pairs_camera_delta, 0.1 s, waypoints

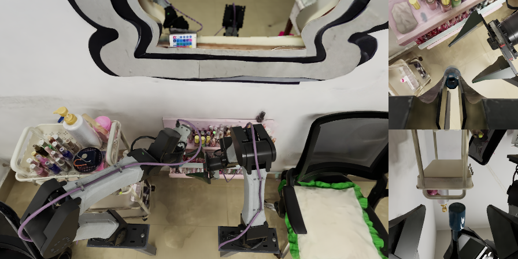R -23 153 918, -94 22 28, 3 83 -55, 86. L -61 106 837, 36 -10 93, 86 43 -29, 15. Camera 950, 0 -55 -83

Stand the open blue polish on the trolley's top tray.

R: position x=+0 y=+0 z=+0 rotation rx=-0.3 ry=+0.1 rz=-0.1 grip=+1 | L: position x=-38 y=-19 z=-35 rotation rx=-0.2 ry=-4.2 rz=-4.9 grip=-15
